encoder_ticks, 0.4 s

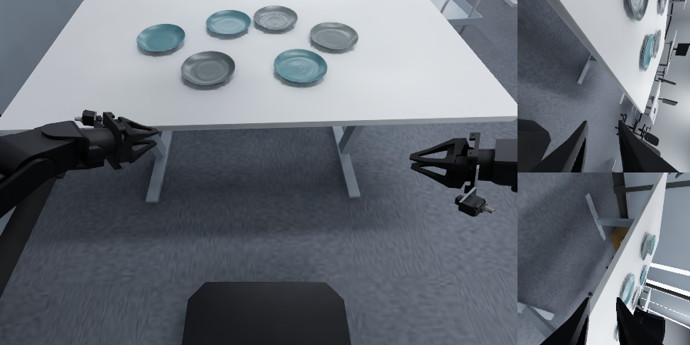R joints -9 69 33 -101 46 9 -35, 478 -300 118, 42 72 -55, 27 48 84, 26. L joints 18 -56 -33 98 134 26 -22, 555 274 101, 59 -59 -55, 39 -39 83, 30. Torso joints 74. Base. Camera 219 27 518, 50 0 -86, 0 -100 0
1950,2835,2428,896,2568,2153,1645,26,2251,1412,1671,3165,3574,2342,1794,30,74,0,0,2048

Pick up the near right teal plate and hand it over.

1950,2835,2428,896,2569,2152,1645,25,2251,1412,1671,3165,3574,2342,1794,30,74,10,0,2048
